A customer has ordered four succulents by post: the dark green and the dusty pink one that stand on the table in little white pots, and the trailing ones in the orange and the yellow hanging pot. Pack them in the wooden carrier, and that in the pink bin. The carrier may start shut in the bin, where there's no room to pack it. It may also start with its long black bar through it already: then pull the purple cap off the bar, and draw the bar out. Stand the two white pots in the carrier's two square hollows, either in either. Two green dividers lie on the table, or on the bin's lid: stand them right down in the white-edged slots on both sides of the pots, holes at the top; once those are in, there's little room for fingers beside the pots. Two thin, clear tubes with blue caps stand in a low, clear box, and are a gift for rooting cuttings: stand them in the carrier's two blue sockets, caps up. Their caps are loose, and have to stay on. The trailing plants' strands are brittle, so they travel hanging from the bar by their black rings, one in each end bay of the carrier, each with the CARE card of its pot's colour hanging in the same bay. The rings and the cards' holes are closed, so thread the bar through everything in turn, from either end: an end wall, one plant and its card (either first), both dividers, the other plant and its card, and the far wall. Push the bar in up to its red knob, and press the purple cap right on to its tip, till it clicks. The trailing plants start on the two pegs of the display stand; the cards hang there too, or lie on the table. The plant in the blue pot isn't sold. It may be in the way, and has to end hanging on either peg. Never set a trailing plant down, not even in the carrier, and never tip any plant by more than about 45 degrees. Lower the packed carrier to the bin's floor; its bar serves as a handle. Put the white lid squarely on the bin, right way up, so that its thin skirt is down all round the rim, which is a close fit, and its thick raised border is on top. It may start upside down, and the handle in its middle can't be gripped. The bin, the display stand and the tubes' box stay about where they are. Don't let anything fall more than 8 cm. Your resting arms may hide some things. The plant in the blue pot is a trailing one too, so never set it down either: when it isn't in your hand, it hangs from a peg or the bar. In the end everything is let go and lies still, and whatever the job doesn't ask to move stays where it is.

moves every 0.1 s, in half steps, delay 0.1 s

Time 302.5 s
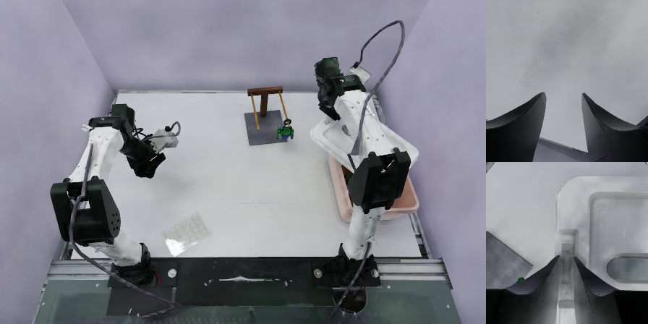C559 R575684407555570546561505421015 L421710369532594513550495413045

R593520442489568489490
R593524442488568488490
R590526445486562488490
R587522449486558486490
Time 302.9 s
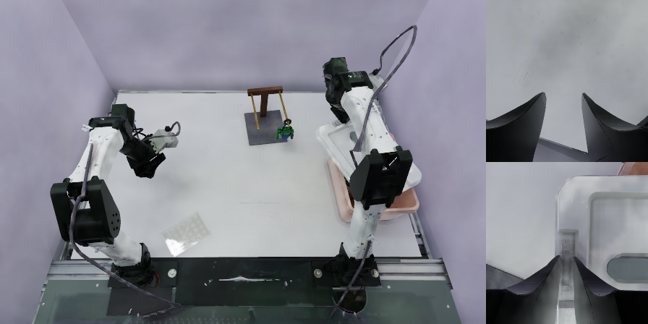C559 R583686403563571532539506408015 L421710369532594513550495413045

R577518455486548486490
R568518456485542485490
R560520458486538486490
R559520460486536488490
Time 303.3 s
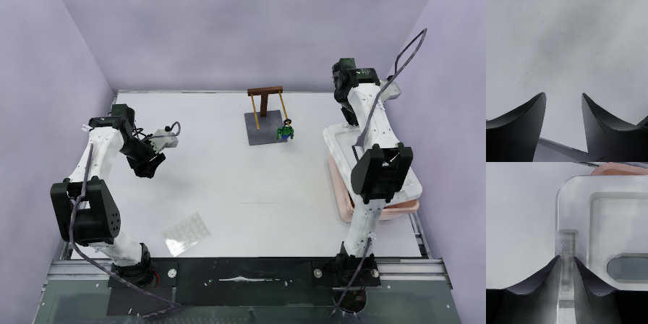C559 R592687400569570517519505402015 L421710369532594513550495413045

R556508464489534489490
R551498466494532490490
R537496469494526490490
R527502471490518491490
